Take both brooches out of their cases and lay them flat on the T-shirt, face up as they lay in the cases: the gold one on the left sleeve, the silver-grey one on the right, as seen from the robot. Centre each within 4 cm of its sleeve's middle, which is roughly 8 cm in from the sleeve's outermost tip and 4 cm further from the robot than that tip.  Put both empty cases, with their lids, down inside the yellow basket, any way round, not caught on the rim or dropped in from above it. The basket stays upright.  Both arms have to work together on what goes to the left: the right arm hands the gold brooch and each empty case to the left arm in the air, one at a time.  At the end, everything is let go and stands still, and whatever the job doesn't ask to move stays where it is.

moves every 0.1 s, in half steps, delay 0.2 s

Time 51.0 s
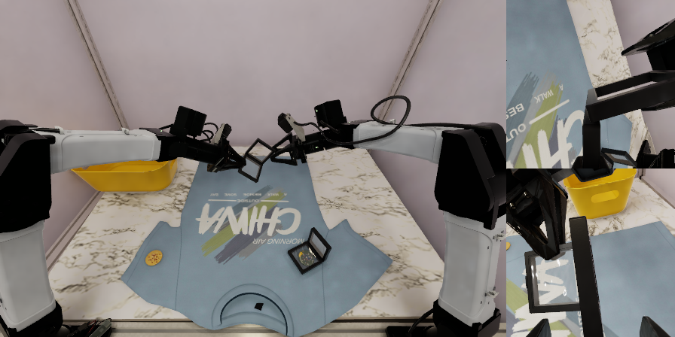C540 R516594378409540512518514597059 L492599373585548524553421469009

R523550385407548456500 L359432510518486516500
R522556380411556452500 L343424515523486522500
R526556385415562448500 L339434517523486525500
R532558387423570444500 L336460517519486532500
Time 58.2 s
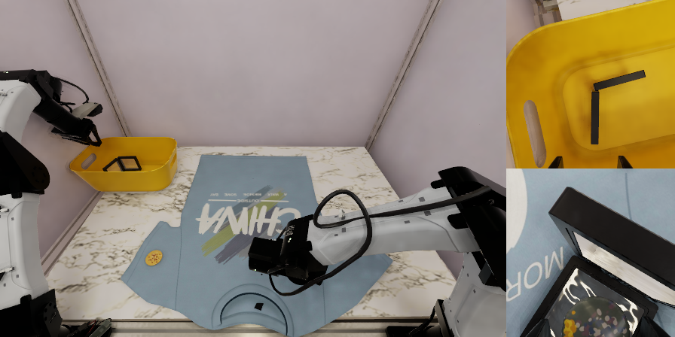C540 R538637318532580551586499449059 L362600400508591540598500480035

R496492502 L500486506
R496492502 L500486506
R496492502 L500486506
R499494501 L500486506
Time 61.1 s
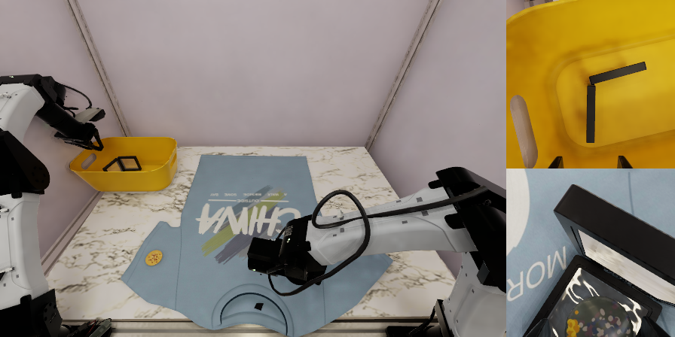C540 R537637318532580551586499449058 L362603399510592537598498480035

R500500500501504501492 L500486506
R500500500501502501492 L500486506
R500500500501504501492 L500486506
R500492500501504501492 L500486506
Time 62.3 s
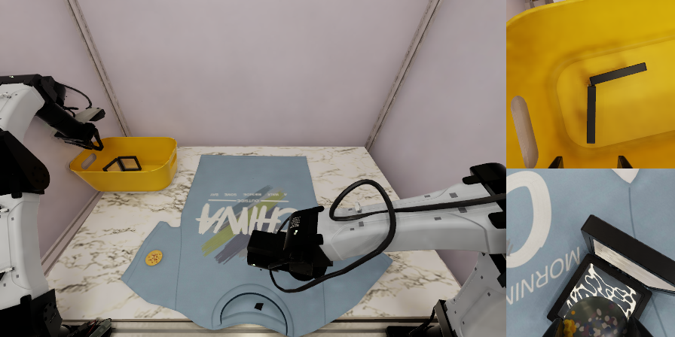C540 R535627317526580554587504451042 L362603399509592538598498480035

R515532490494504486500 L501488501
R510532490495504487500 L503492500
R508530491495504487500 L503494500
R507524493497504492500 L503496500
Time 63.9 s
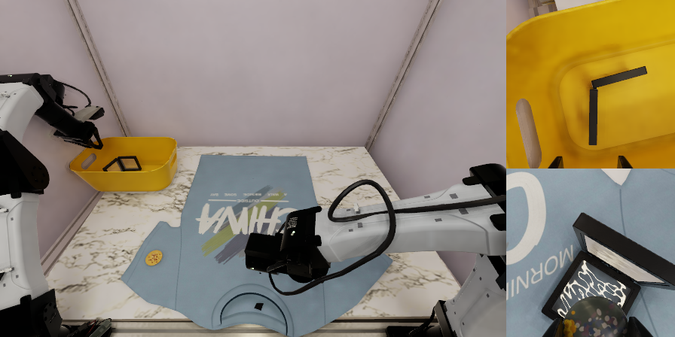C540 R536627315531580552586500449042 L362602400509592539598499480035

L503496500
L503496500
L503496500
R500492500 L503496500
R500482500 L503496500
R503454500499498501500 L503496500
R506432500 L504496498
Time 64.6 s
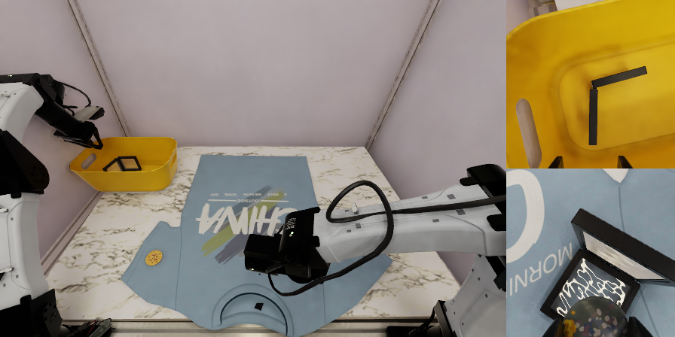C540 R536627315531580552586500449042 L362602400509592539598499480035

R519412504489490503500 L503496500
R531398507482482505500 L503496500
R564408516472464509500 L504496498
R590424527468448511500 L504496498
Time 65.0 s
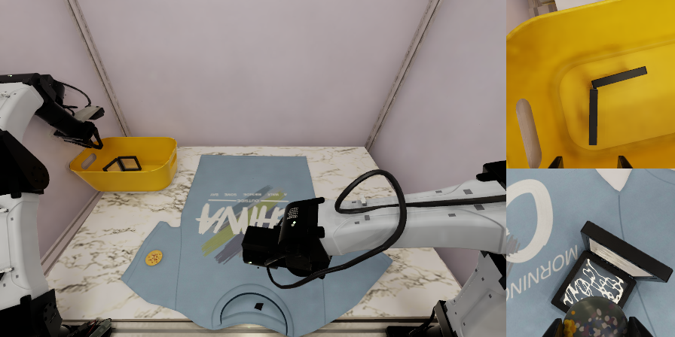C540 R535620315529581550587500450042 L362602400509592539598499480035

R606462531472434512500 L503496500
R604498529481422512500 L504496498
R589534531498410511500 L504496498
R573552539513402515500 L504496498
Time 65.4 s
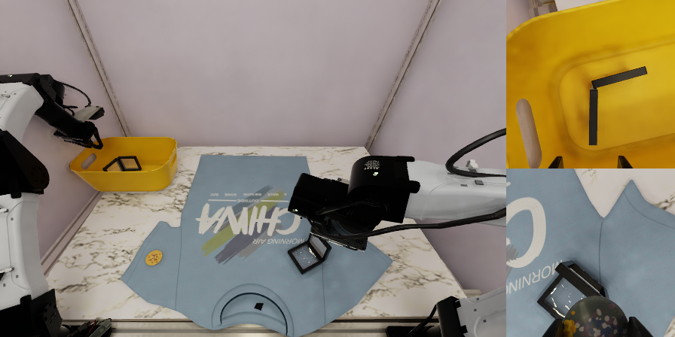C540 R550607318515589543594501465042 L362602400509591539598499480035

R555562543534400513500 L504496498
R538560550550402511500 L504496498
R517562552560408507500 L504496498
R509562558562416501500 L501496499
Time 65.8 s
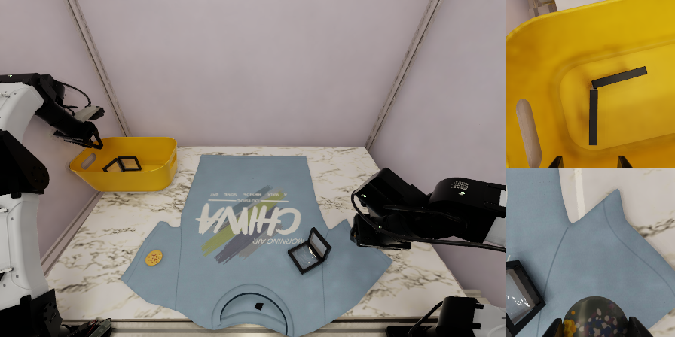C540 R570617320496590543600506498042 L362602400509591539598499480035

R493550554558432500500 L504496498
R483534550552446500500 L503496497
R472502545543462504500 L501496499
R472480542536474506500 L501496499
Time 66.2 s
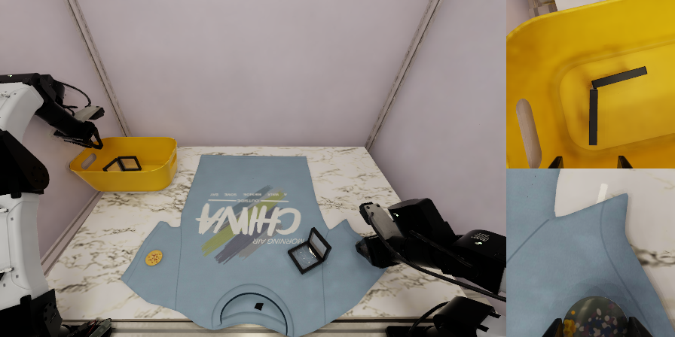C540 R577632322481582554596503528042 L362602400509591539598499480035

R477472536524486506500 L503498500
R484480526513494504500 L503500500
R489486520509496503500 L503500500
R489482520510496504500
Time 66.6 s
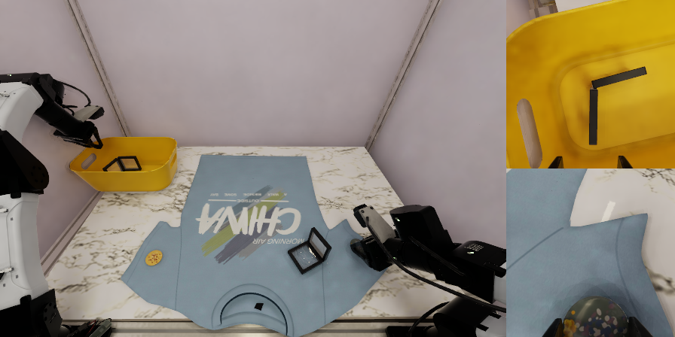C540 R575634325475577558592500539042 L362601400509591540598499480035

R489474523514496505500
R488470524516496507500
R488470524516496507500
R488472524516496507500
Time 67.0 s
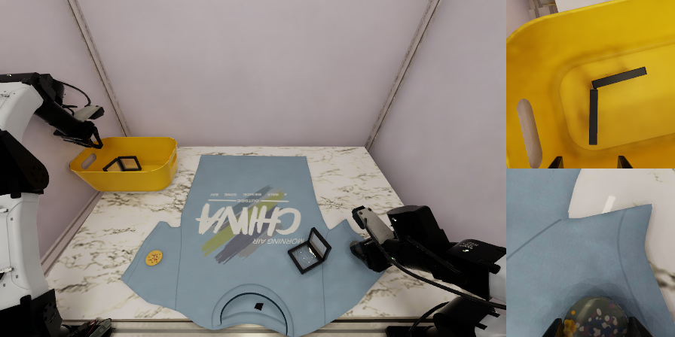C540 R575635324476579556592500539042 L362601400509591540598499480035

R488472524516496507500
R488472524516496507500
R488472524516496507500
R487472523516496507500
R487474523516496507500 L503502497
R489476520514498505500 L503504497
R491478519511498505500 L501504496
R492480517510498504500 L501504499
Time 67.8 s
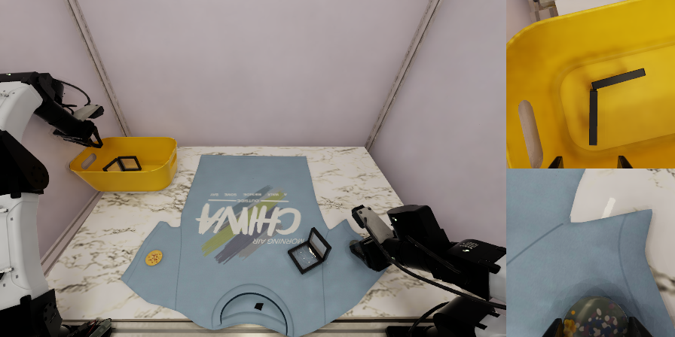C540 R575635325476578557592500540042 L362601400509591540598500480035

R492482517510498504500 L500504497
R493482516510498504500 L500504497
R492484514510498504500 L500504497
R492484514510498504500 L501504499
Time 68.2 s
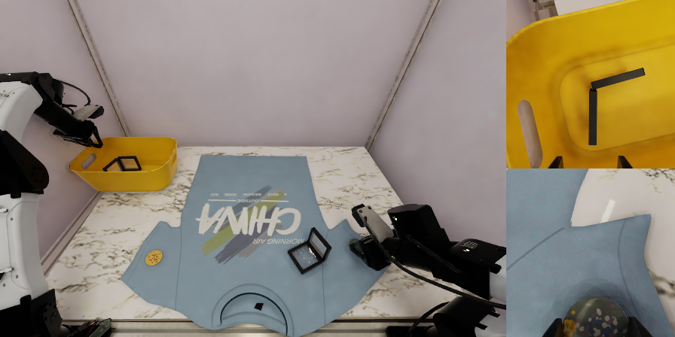C540 R575634325475578558592500540042 L362601400509591540598499479035

R493484516510498504500 L501504499
R493484516510498504500 L500504497
R492484514510498504500 L500504497
R492484514509500505500 L500504497
R493486513509500505500 L501504499
R493486513509500505500 L500504497
R493486513509500505500 L500504497
R493486513509500505500 L500504497
R493490513507500504500 L501504499
R496496510503500503500 L501504499
R499506504499500499500 L501504499
R500514500494500497500 L500504497
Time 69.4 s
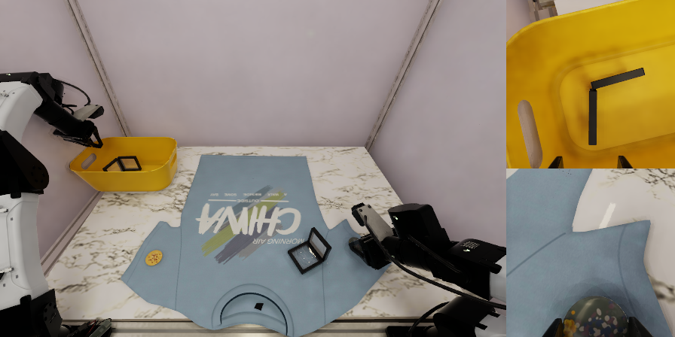C540 R574633326474577559591499541042 L362601400509591540598499479035

R500512500 L501504499
R500506503 L501504499
R499500504501500501514 L501504499
R499496504501500501514 L501504499
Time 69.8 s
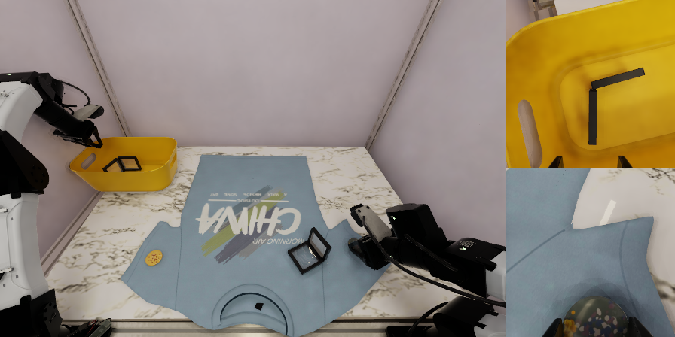C540 R574635326475578557591499541042 L362601400509591540598499479035

R499498504501500501511 L500504497
L500504497
L501504499
R500498503 L501504499
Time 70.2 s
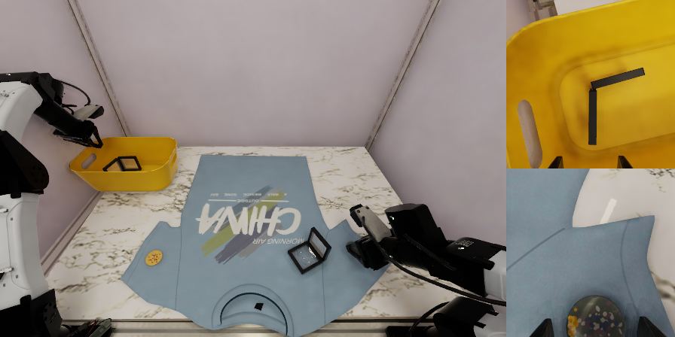C540 R574635326475578557591500541055 L362601400509591540598499479035

R500488503 L500504497
R500480503 L500504497
R497458500500500500495 L501504499
R493440493499500499495 L501504499
R481426474496498496492 L500504497
R469422457493500493493 L500504497
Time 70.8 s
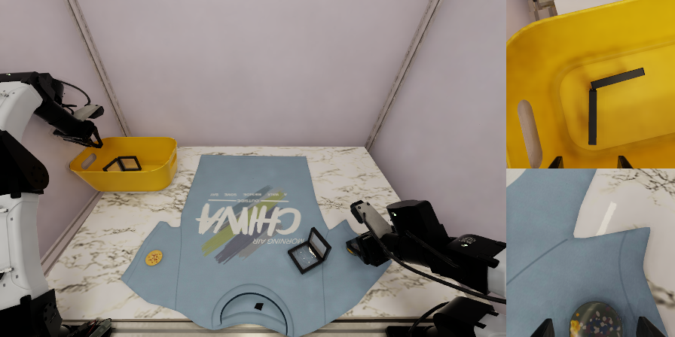C540 R573630327474577559591500541052 L362601400509591540598499479035

R453440434490500490494 L500504497
R451458424487506488500 L501504499
R455490428487512488500 L500504497
R461508439488516486500 L501504499
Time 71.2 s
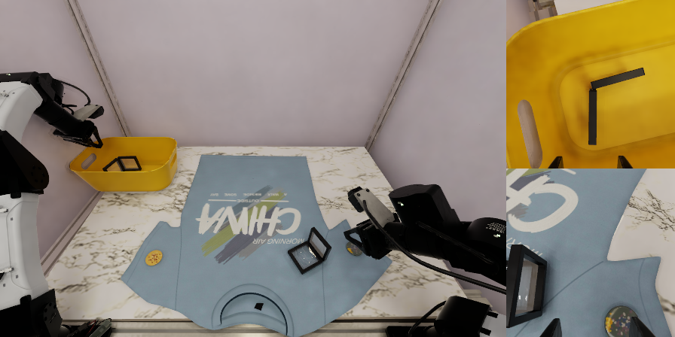C540 R563615323467574559587500549044 L362601400509591540598499479035

R476528467493522488500 L500504497
R484534485495520490500 L501504499
R500522503500520494500 L501504499
R506510508504516498500 L500504497
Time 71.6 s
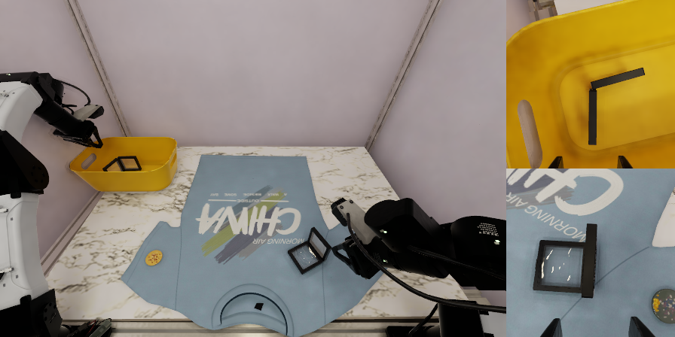C540 R553615312469579553586499551044 L362601400509591540598499479035

R504498504504510501500 L501504499
R500498497501506501500 L500504497
L500504497
L500504497
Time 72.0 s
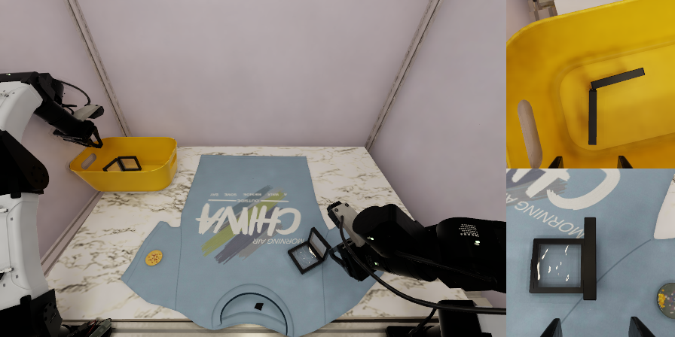C540 R552617312473580553588499547044 L362601400509591540598499479035

R504498501 L501504499
R504498501 L500504497
R504498501 L501504499
R506500503 L501504499
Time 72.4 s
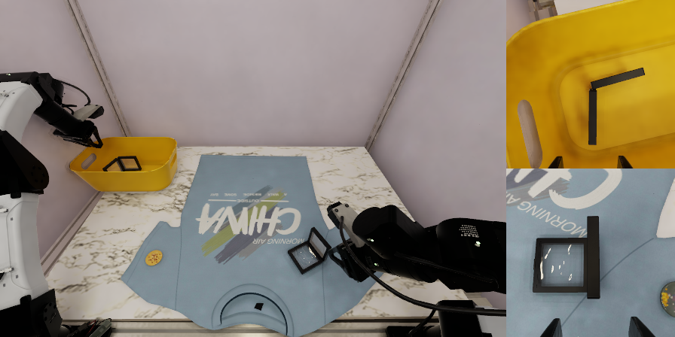C540 R552617312472580553589500546044 L362601400509591540598499479035

R507500501 L501504499
R507500501 L500504497
R507500501 L500504497
R507500501 L500504497
R507500501 L501504499
R507500501 L501504499
R507500501 L501504499
R506500500 L501504499
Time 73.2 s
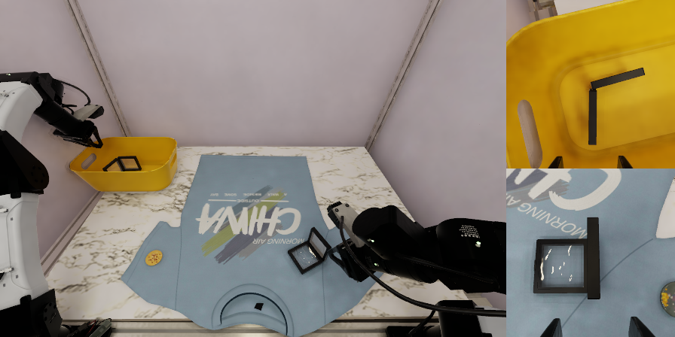C540 R552617312473580554589500546044 L362601400509591540598499479035

R503500500 L501504499
L500504497
L500504497
L501504499
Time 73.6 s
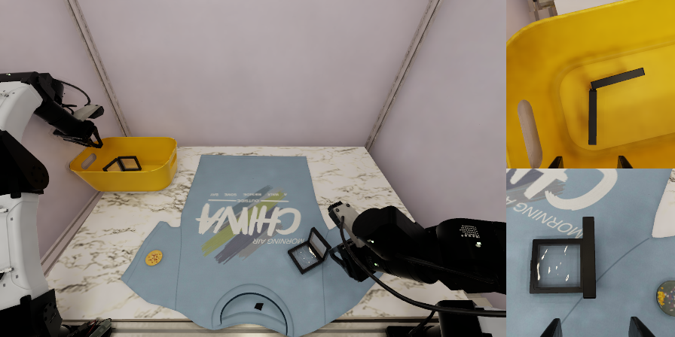C540 R552617312474580554589499545044 L362601400509591540598499479035

R497514506 L501504499
R493526513499498499500 L501504499
R487548526 L501504499
R480566536 L501504499
R479578540 L500504497
R473578540499492501500 L500504497
R475550529500492506500 L500504497
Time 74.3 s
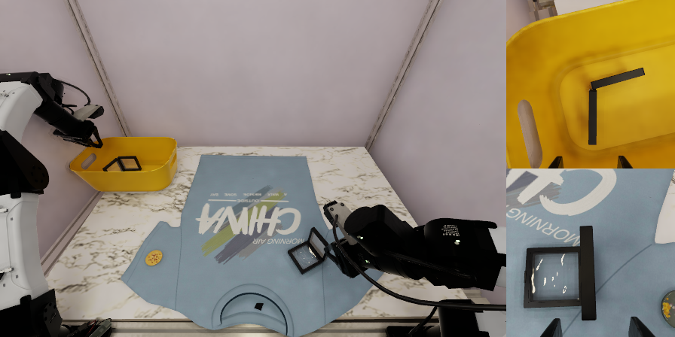C540 R551622316476580554590498543044 L362601400509591540598499479035

R479522519502492510500 L501504499
R483502506503494508500 L501504499
R489496503502496504500 L500504497
R494500500 L501504499
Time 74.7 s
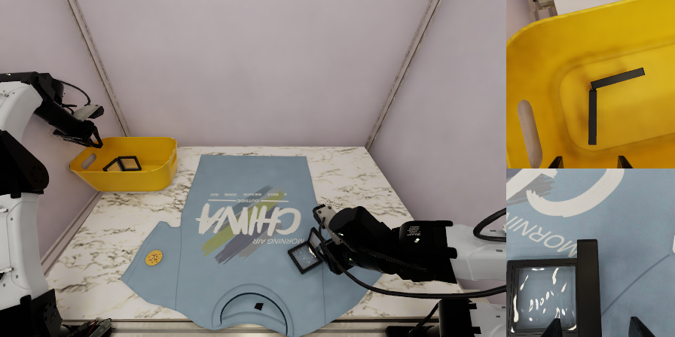C540 R548629320476581554590498544044 L362601400509591540598499479035

L501504499
L501504499
L500504497
L501504499
L501504499
R496502499 L500504497
R496500499 L500504497
L500504497
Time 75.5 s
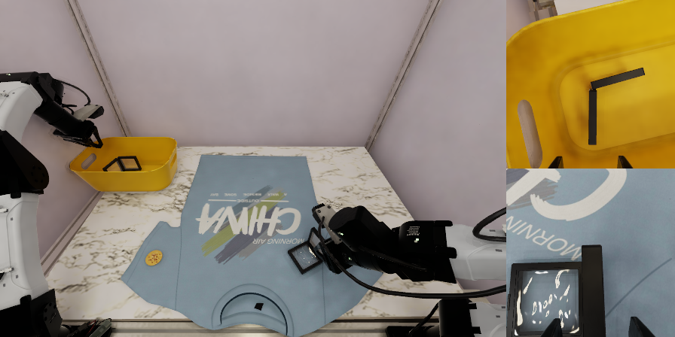C540 R548628320475580554590498544044 L362601400509591540598499479035

L501504499
L501504499
L501504499
L500504497
L500504497
L501504499
L501504499
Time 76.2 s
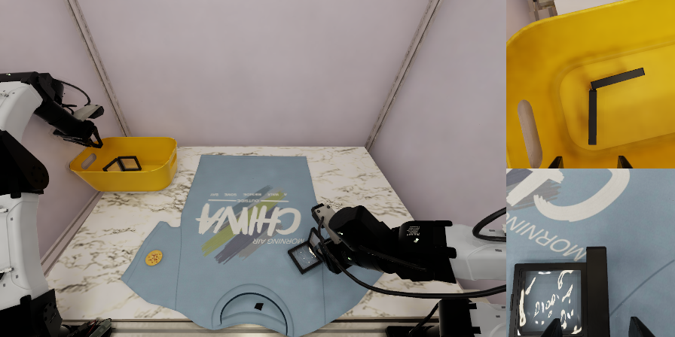C540 R547628320474580554589499545044 L362601400509591540598499479035

L501504499
R501502499500500500495 L500504497
R501502499500500500495 L500504497
R501502499500500500492 L500504497
R503502500500500500492 L501504499
R503502500500500500492 L501504499
R503502500500500500492 L500504497
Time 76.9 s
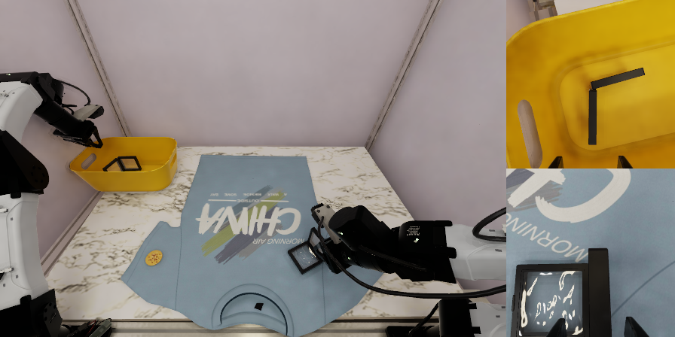C540 R547628320474580554589499545036 L362601400509591540598499479035

R504502498500500500492 L500504497
R504504498500500500492 L500504497
R504504498500502500492 L500504497
R504504498500502500492 L501504499
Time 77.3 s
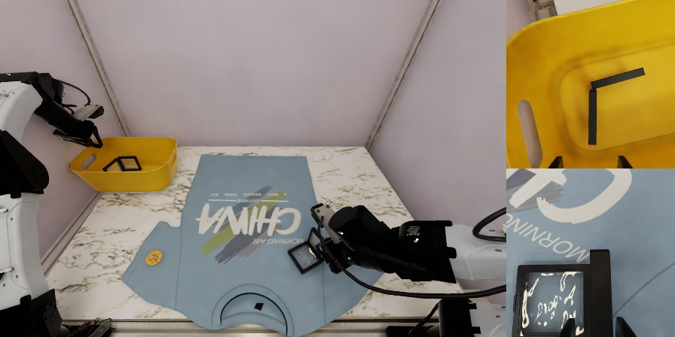C540 R547628320473580554589499545025 L362601400509591540598499479035

R506504497499502499492 L501504499
R506504497499502499492 L500504497
R506504497499502499493 L501504499
R506504497499502499495 L501504499
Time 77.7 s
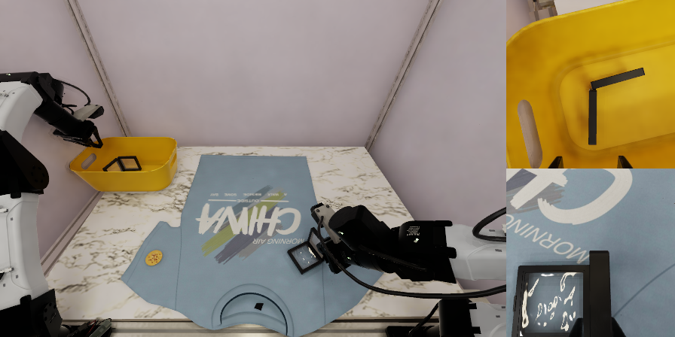C540 R546628321473580554589499545014 L362601400509591540598499479035

R506504497499502499495 L501504499
R507504498499502499495 L501504499
R507504498499502499495 L500504497
R507496498499502499506 L515502495500500497530
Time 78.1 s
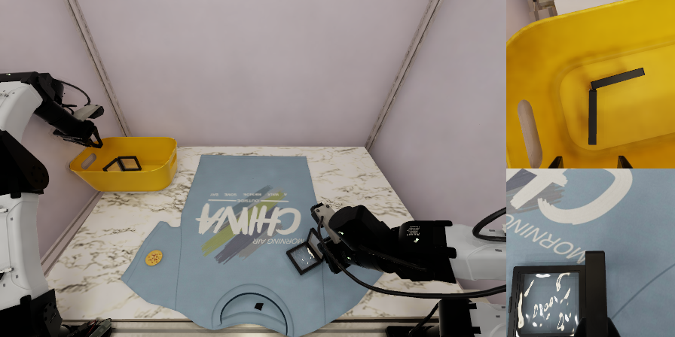C540 R546628321473580554589499545010 L362601400509591540598499479035

R506486497 L529502492501500493530
R500466506497498500500 L567496481507500484520
R493446513497494503500 L600480484518498478500
R474426539496482510500 L637468483526498469500
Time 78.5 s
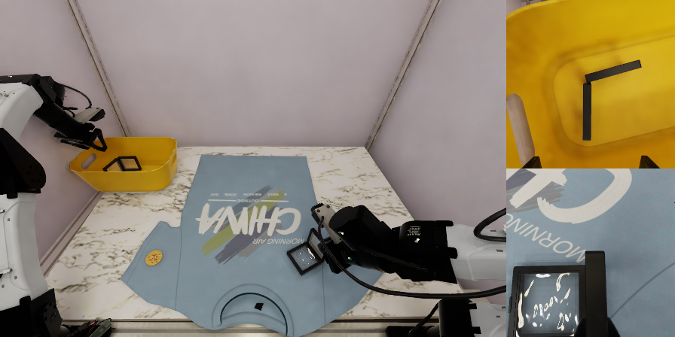C540 R547628320474580554589499545010 L363603397511592537598496479065

R462418558493470516500 L661458492533498465500
R440424584494452524500 L664462498531498461500
R421434599494434530500 L660472496527498457500
R406444604500424535500 L660478493518498454500
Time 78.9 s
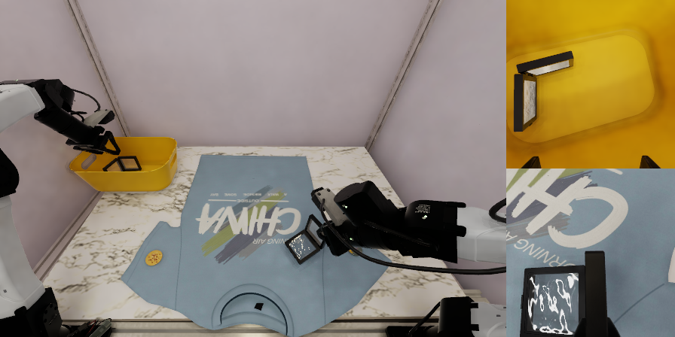C540 R545618327467579551587505549010 L383600389523588542596485478065

R393436602510418542500 L667482486514500450500
R386418604524416550500 L671478482508502450500
R387406608534418554500 L675476477505504447500
R393398614544420555500 L677472474500506448500
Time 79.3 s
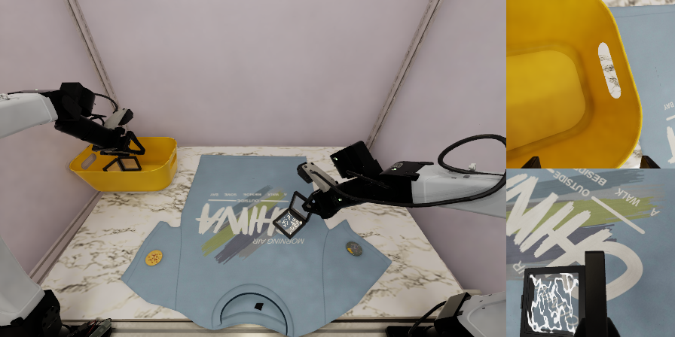C540 R536614345446576536571518568010 L407598384540579547591469474065

R400396615551424556500 L675476472497506448500
R404400608554428553500 L676480473490506449500
R411404600555432552500 L677484474486508451500
R421412587552438546500 L679486476481508452500
